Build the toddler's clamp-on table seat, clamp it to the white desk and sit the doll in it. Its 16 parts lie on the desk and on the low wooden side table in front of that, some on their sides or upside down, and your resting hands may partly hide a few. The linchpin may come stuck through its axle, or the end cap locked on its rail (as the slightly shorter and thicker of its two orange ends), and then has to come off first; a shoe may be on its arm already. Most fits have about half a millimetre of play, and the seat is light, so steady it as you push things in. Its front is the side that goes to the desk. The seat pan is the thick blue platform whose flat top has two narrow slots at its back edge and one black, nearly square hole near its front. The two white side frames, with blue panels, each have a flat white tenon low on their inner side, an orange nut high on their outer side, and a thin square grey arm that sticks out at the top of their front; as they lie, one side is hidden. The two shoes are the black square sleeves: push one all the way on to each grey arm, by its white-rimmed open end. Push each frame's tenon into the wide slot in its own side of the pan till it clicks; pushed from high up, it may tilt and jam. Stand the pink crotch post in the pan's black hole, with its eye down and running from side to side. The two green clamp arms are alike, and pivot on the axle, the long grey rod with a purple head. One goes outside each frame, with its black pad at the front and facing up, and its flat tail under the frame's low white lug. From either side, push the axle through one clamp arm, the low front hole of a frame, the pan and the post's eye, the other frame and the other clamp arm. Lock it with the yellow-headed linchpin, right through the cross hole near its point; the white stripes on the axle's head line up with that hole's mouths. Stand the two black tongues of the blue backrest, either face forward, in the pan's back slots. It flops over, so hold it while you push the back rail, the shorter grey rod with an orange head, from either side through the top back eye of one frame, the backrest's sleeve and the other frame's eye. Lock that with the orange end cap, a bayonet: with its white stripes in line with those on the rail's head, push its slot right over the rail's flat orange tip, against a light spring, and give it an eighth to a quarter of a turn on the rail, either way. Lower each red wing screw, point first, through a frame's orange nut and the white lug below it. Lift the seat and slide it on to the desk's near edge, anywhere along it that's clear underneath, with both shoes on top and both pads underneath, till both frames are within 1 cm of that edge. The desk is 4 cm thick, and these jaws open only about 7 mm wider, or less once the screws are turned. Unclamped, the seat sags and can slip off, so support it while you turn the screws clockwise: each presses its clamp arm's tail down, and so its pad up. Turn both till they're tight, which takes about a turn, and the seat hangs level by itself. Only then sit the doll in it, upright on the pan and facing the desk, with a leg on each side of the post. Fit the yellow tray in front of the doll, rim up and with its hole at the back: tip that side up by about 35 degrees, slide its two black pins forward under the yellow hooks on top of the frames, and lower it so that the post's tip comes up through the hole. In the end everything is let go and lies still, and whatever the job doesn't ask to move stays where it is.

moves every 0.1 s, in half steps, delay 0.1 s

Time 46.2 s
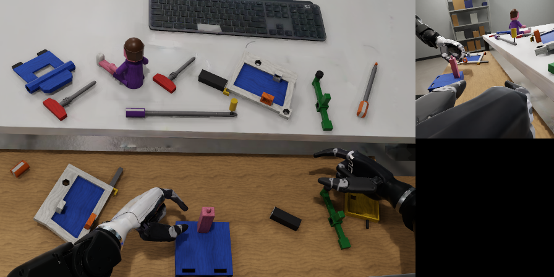C554 R576685370400502505505516599056e611657286 L511691343587549505493502600028e438643276

L500490504
L500490504
L500490504
L500492504
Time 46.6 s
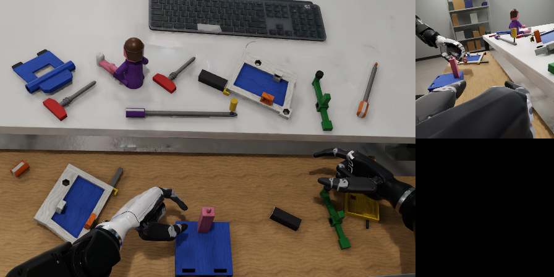C554 R576685370400502505505516599056e611657286 L511691343587549505493502600028e438643276

L500496502
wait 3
L507470486510512503507
L514440473520524507507
L511430465523528512505
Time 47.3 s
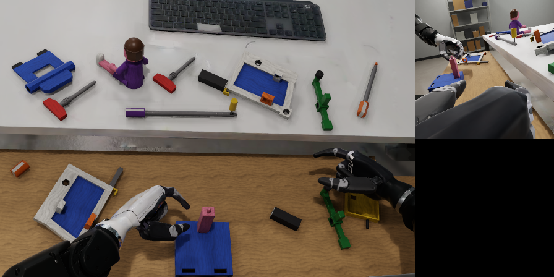C554 R576685370400502505505516599056e611657286 L512686341587549503498497600031e436641275

L507436464523528514500
L503448464523526516500
L503454464523524518500
L500464466523524520500
